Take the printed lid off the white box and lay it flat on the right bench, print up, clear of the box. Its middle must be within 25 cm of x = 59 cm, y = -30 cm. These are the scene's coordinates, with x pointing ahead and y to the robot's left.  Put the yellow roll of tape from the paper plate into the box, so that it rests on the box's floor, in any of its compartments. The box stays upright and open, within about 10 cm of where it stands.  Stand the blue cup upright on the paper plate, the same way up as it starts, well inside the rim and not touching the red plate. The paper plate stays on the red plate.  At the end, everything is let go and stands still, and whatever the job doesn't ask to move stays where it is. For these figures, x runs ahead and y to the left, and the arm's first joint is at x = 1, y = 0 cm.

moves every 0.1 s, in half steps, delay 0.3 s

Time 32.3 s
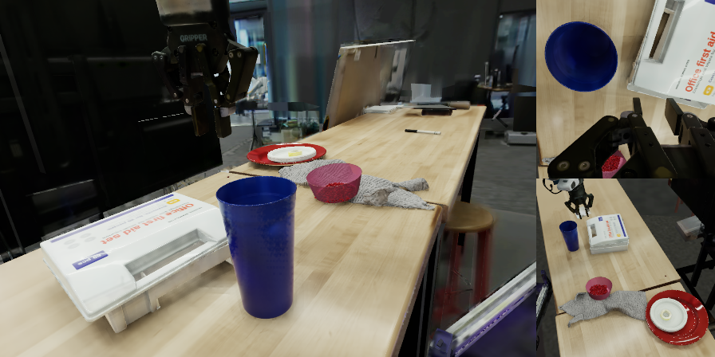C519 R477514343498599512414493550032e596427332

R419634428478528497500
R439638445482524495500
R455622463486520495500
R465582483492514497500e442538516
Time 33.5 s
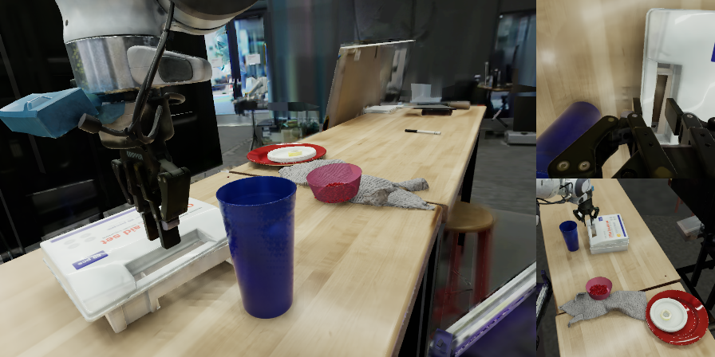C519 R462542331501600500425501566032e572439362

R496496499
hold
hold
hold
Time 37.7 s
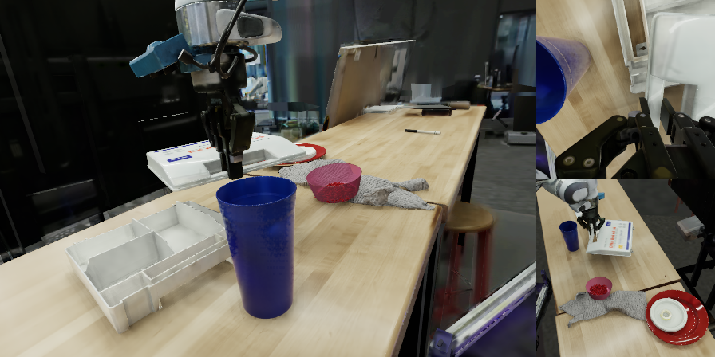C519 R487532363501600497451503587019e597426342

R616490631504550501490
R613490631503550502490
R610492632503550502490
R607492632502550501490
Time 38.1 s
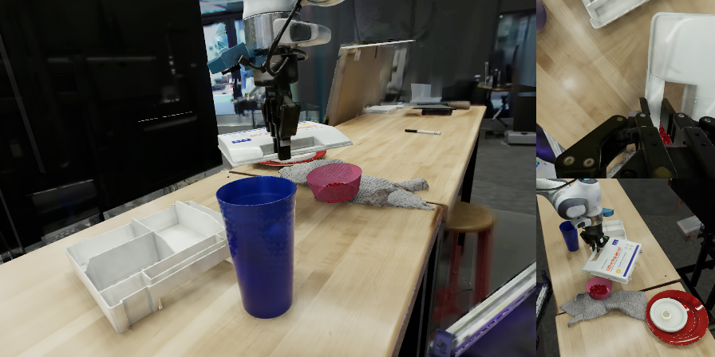C519 R509532388500600499479501598019e606424335

R606494631503550500490
R603494631503550500490
R602494636503550500490
R604494640502550497490
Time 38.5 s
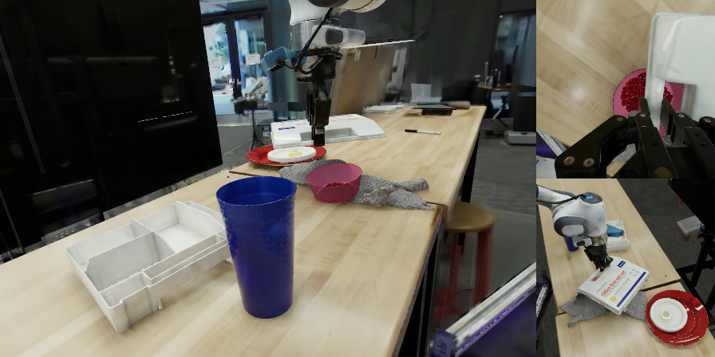C519 R526533407499600499501501600019e610424334

R605496643503548495490
R603508646503544492490
R596518651500542493490
R580550640500538493490
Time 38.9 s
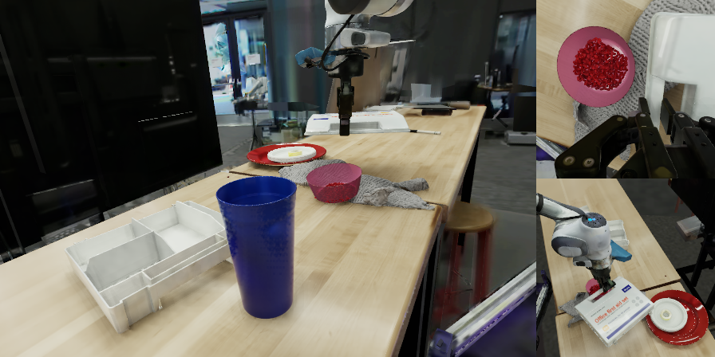C519 R545533427497600499526502597019e610424337

R565578629500534493490
R537596597499526492490
R514602571497522493490
R495580548497514493490
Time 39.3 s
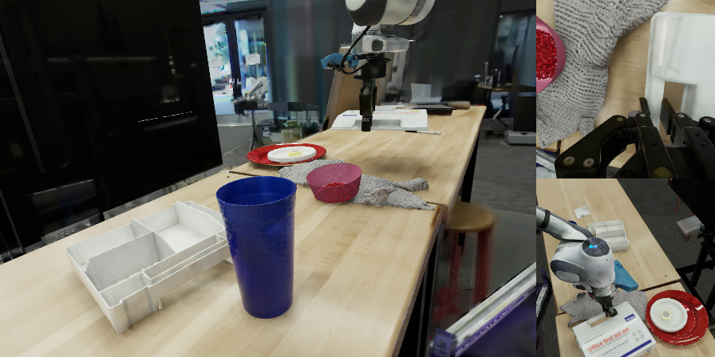C519 R562538445497600501544501590019e609424345

R486556537499510494490
R485526531500506493490
R485506528502504494490
R486496527502504494490
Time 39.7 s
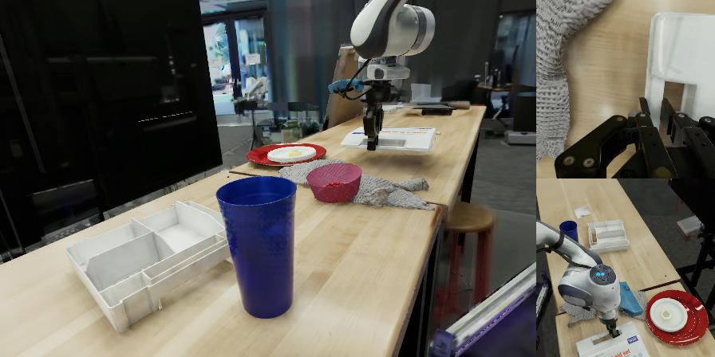C519 R565553450497600499551502586019e607425356

R487494525502504494490
R488494524502502494490
R488496524502502494490
R487498518
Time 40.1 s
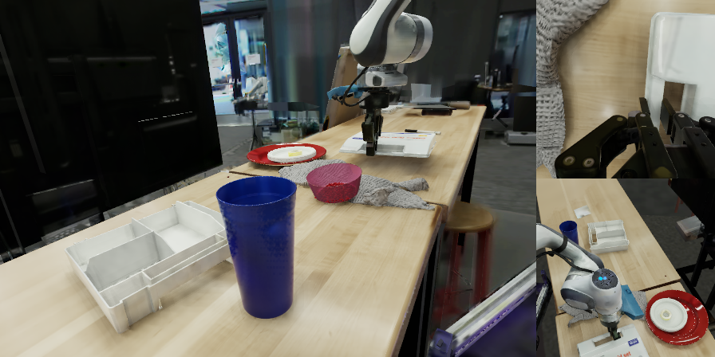C519 R565554451497600500552502585019e607426359

R488500511
R490502503
hold
R502500497
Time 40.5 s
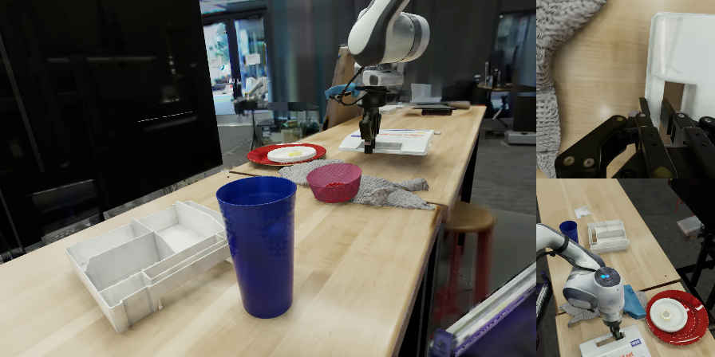C519 R564553454499600501553499585019e606426360

R505498496
R505498496
R504498498
R504496498
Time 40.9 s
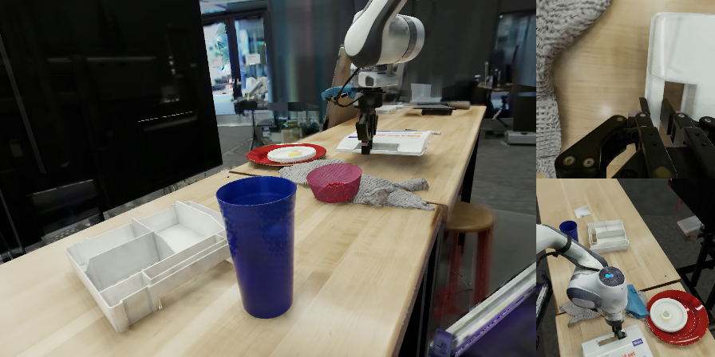C519 R563554454500600500553500585019e606427362

R504496498
R504496498
R502496497
R501496498
R500496497
R500498497
R501498496
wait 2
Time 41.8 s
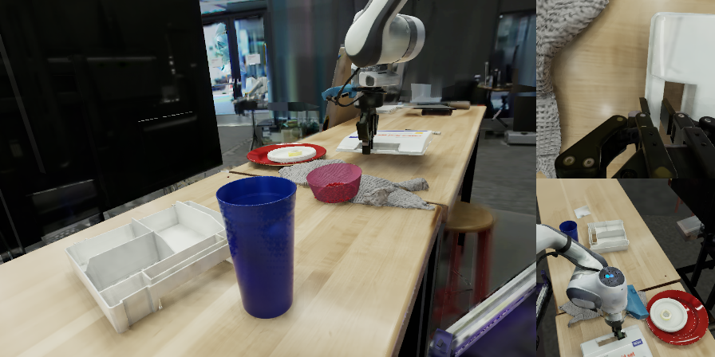C519 R563554454500600500553500585019e606427362

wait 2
R502502497
R501518498
R501532498
R499544502
R497554508
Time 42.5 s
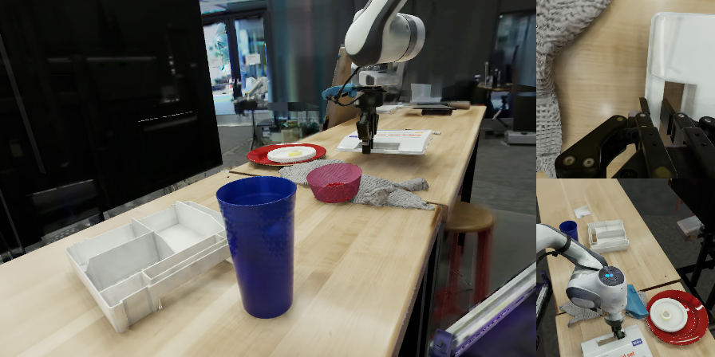C519 R564554454500600500553500585019e606427362

R495556511
R494554513
R494542515
R493528517
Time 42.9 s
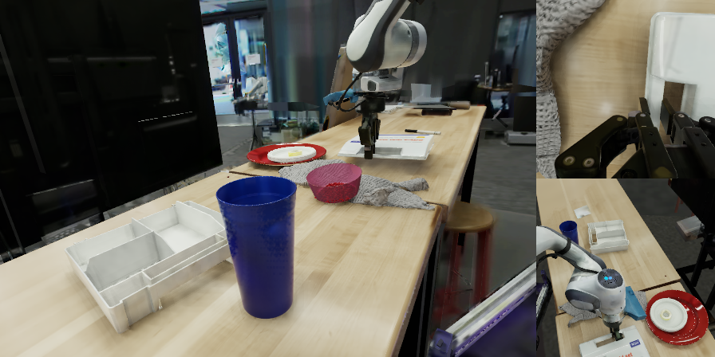C519 R564558452501600499552501585019e606427363

R493518517503502502514
R493512517503502502512
R492510514503502502512
R492510514503502502505
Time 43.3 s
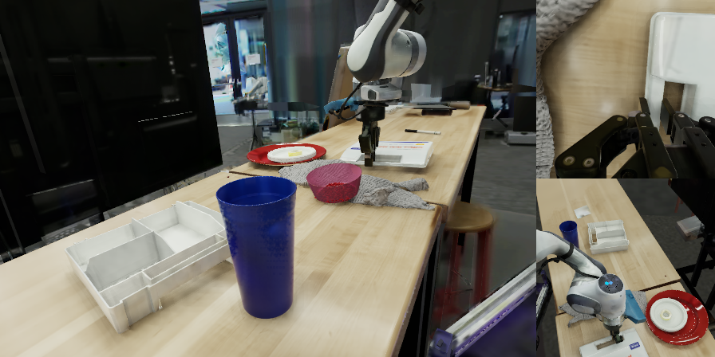C519 R565562452500600499552501585022e605428366

R495498511
R497484508
R498460506
R497440505
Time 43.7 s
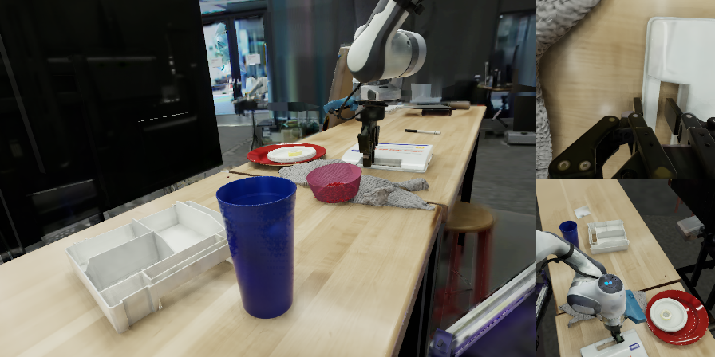C519 R564562453500600500552500585031e605428366

R497430500
R495430497497498498500
R464430509496490499500
R434432524496482499500
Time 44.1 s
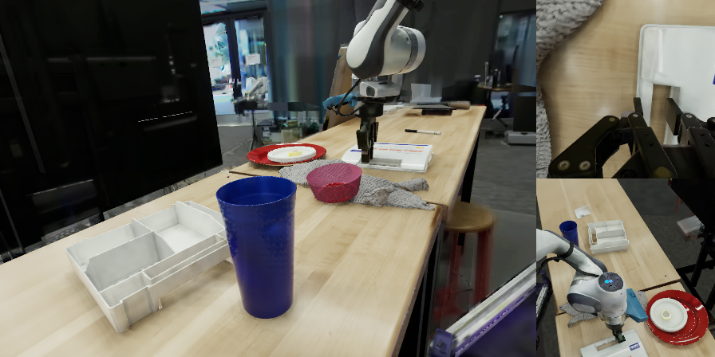C519 R564556456500600502552498585031e605427364

R393440547494468501500
R365452566493458500500
R345472584493448500532
R335488594491444499532
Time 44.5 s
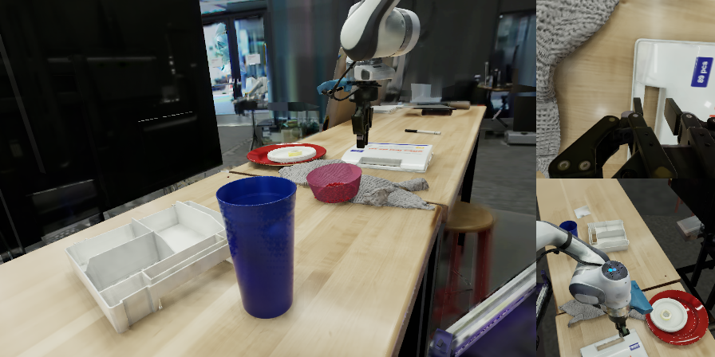C519 R557546459500600503547497588031e605428364

R340504598491446499530
R347512595491450499520
R368524583492460497511
R387530570492468497500e424592593
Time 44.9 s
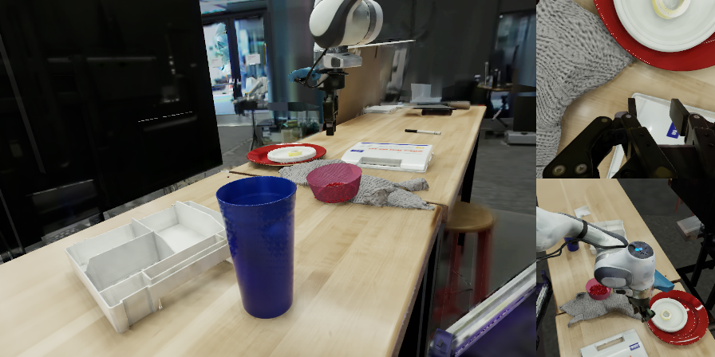C519 R535540470499600504524497597051e599433374

R421534549492478497500e440574568
R448534532492482497500
R473522518495488497500
R487510508495490497500
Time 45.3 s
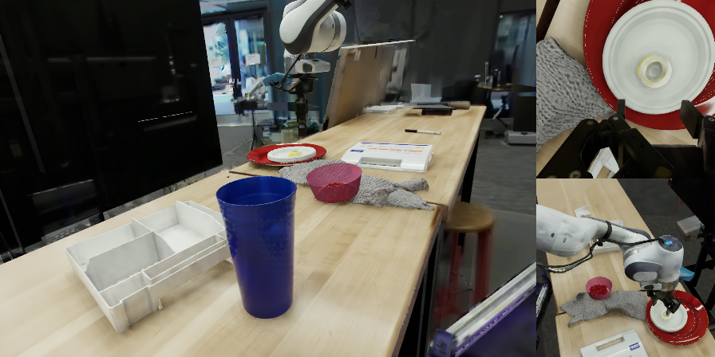C519 R517545481498600502508498600062e591443388

R493502503496492495500
R495498497496492495500
R496498495496494495500
R496500495496494495500
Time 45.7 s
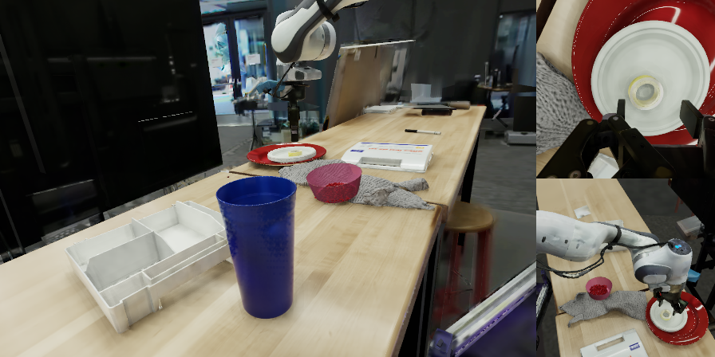C519 R515547483498600501506499600062e588447391

R495502497497494498500
R495502497
hold
hold
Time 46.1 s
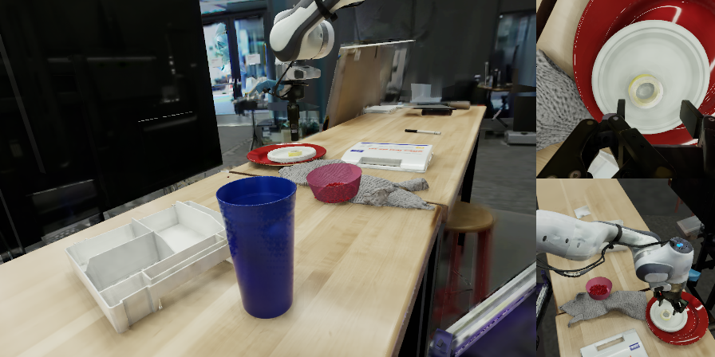C519 R515546483500600501504499600062e587448391

hold
hold
hold
hold
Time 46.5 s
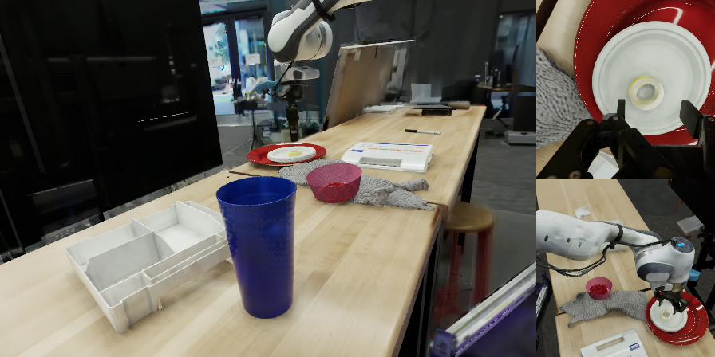C519 R515547483500600500503500600062e587448392

hold
hold
hold
hold
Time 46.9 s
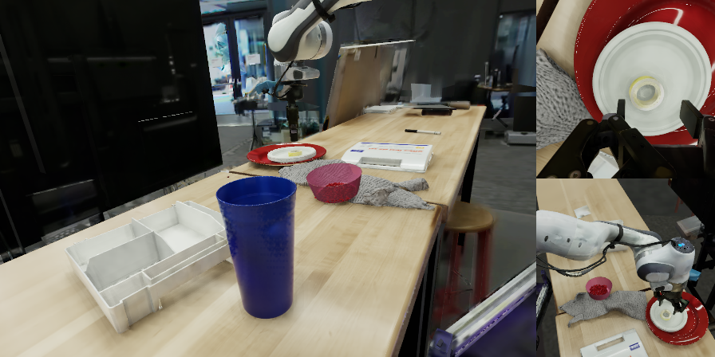C519 R515547483500600500503500600062e587448392

hold
R502510501
R504522501
R506544502
R505564503
R502566504
R499562504
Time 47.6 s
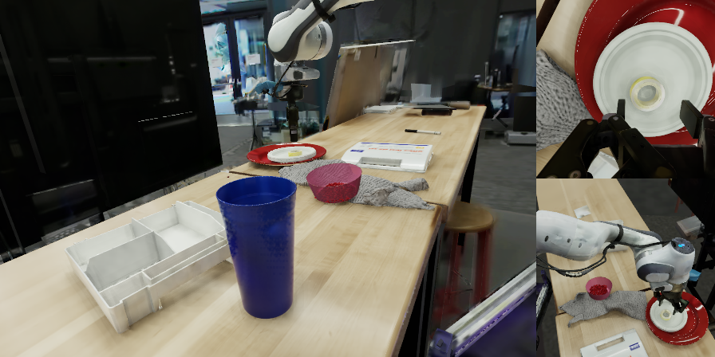C519 R515549482500600499503501600062e586449393

R499548504
R500538503
R500524503
R500514503
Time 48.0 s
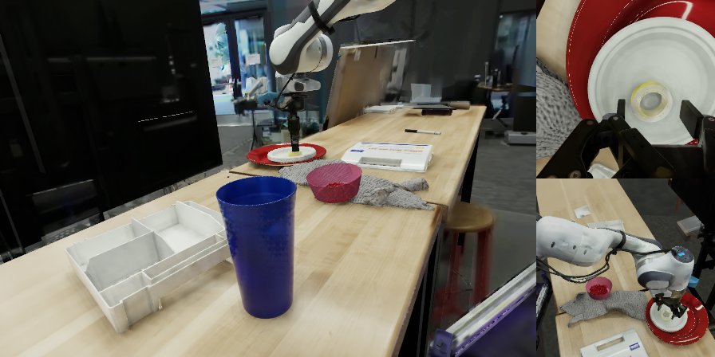C519 R515557483500600497504503600062e586452395

R500508503
R500508503
R500508503506500499470
R500508503506500499470
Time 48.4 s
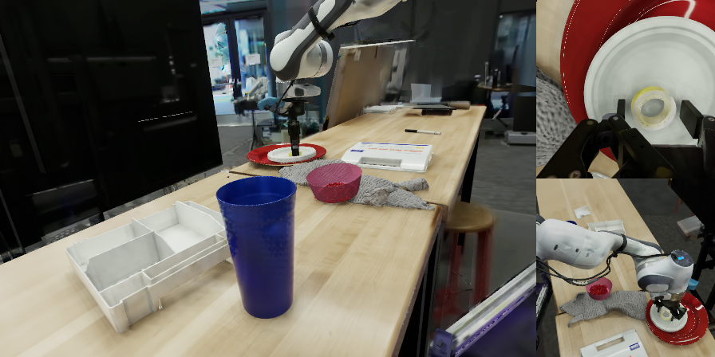C519 R515559483500600497504503600062e585452395

R503508502506500499472
R504506501504500498483
R506504499504500498488
R507504497501500498488
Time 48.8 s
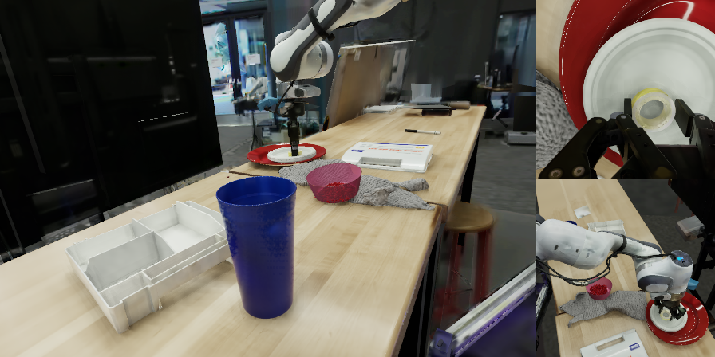C519 R515559483499600499503501600045e585452395

R507490497501502498488
R507476497
R507458497
R505444496
